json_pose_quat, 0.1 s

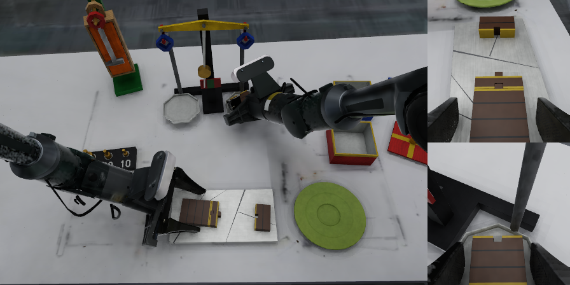R 459 -46 27, 68 37 -63, 48 -88 -1, 57. L 205 65 34, -12 -80 -58, -99 15 0, 67. Camera 17 -2 569, 52 5 -85, -2 -100 -7
{"right": {"position": [0.459, -0.046, 0.027], "rotation": [0.109, -0.876, -0.223, -0.414], "gripper": 0.057}, "left": {"position": [0.205, 0.065, 0.034], "rotation": [0.345, 0.582, -0.674, 0.297], "gripper": 0.067}}

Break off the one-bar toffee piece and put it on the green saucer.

{"right": {"position": [0.454, -0.048, 0.031], "rotation": [0.108, -0.877, -0.223, -0.411], "gripper": 0.058}}
